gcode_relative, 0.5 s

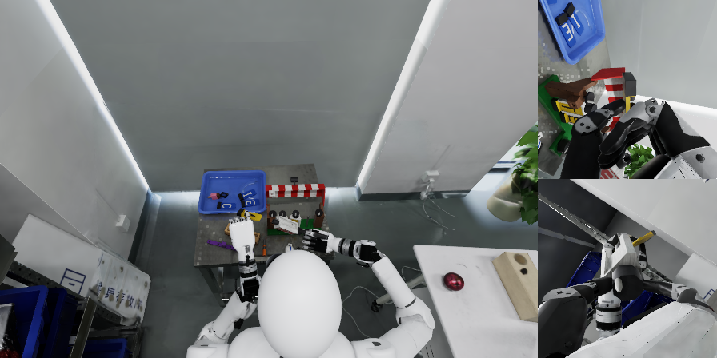R 422 -65 203, 15 90 40, 54 27 -80, 28, tips -5 111 212, -5 156 204, -15 117 145, -33 120 143, -51 125 142. L 460 134 256, 91 -31 -29, 29 -5 96, 4, tips 85 111 174, 85 148 178, 74 120 126, 90 121 117, 107 125 111. Camera -59 52 1117, 62 -1 -78, -1 -100 0

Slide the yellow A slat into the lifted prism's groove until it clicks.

T1 G91 G1 X0.0 Y0.0 Z0.0 A0.0 B0.0 C0.0 S0.0
T2 G91 G1 X-17.0 Y-42.8 Z35.4 A24.1 B-17.2 C3.4 S0.0
